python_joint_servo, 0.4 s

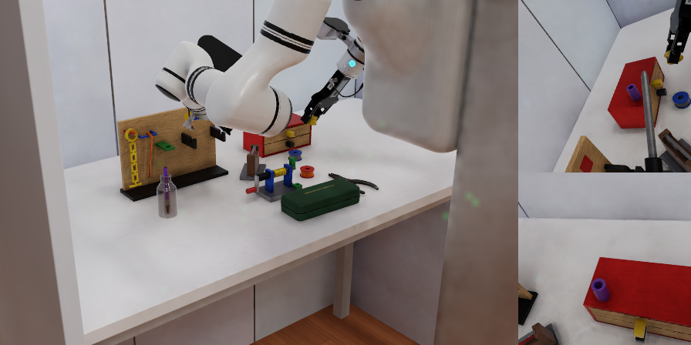R joints 28 97 -107 -84 -135 -58 194, 453 -164 98, 48 30 -83, 26 -95 -19, 32. L joints -11 -113 88 82 110 54 -87, 437 102 140, 57 -63 -53, -81 -32 -49, 16. Camera -631 852 578, 72 -57 -39, -62 -78 0
right.servo_j([0.480, 1.701, -1.872, -1.462, -2.349, -1.012, 3.390])
right.gripper.move(0.032)
left.servo_j([-0.199, -1.977, 1.535, 1.429, 1.912, 0.943, -1.525])
left.gripper.move(0.016)

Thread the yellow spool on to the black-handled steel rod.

right.servo_j([0.474, 1.678, -1.798, -1.580, -2.241, -1.095, 3.453])
right.gripper.move(0.000)
left.servo_j([-0.137, -1.995, 1.587, 1.360, 1.683, 0.890, -1.402])
left.gripper.move(0.000)
